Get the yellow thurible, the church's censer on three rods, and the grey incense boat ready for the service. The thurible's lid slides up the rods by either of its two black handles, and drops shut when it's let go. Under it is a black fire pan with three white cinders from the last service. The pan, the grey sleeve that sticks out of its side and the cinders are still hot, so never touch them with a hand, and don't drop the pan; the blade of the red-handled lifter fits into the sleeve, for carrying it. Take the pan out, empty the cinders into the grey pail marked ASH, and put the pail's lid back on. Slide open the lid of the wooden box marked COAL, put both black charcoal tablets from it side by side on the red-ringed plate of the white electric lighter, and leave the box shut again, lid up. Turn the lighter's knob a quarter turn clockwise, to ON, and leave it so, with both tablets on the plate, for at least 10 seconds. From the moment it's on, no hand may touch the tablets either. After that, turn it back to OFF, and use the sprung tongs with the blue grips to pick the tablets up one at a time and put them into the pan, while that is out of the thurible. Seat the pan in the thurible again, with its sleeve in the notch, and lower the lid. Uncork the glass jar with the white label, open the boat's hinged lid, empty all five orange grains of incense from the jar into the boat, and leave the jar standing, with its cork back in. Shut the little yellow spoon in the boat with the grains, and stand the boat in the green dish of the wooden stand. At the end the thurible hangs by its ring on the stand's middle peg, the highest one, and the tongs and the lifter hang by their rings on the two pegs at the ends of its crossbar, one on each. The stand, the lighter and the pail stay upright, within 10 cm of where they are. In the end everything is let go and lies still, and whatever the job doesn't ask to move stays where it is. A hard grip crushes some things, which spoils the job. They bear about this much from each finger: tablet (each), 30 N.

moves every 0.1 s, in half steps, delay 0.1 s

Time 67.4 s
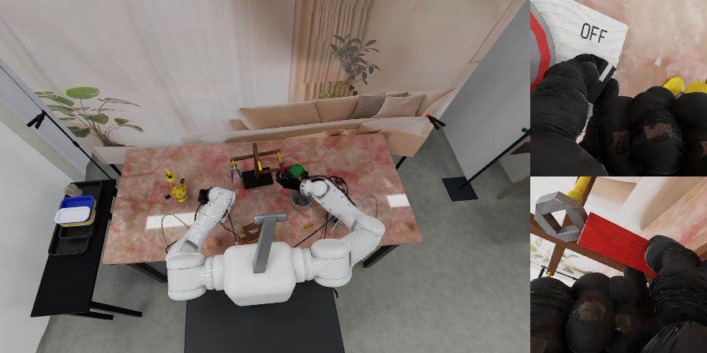C560 R522815443481541589598499521016e601764341 L422845408492595471425514565011e420785326

L503498505500464500492
L502498504501464497492
L502498504501464497492e542494528
L502498504500478500522e532498516
L504500503500492500522
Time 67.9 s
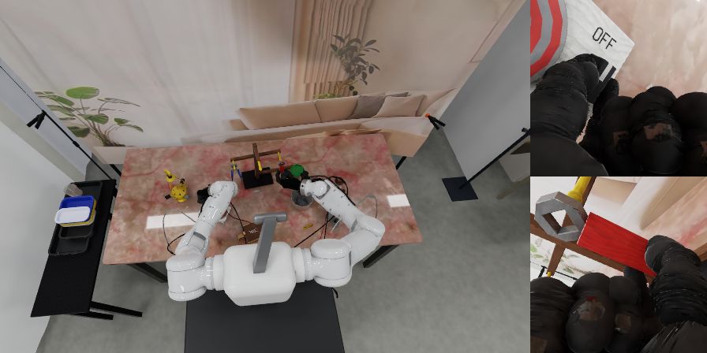C560 R522815443481541589598499521016e601764341 L422845408501595470409514540012e427784333

L504498503502498499514
hold
hold
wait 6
L500476500500516500500
L501450502503532501500
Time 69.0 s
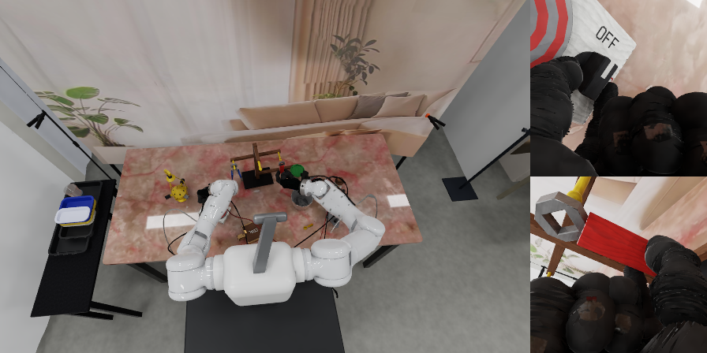C560 R522815443481541589598499521016e601764341 L423844408502596470409514539027e428784333

L501454502515530504500
L501470497526520503500
L497480488532518502506e480530421
L492480484535516503506e479530410
L485482469532516498511
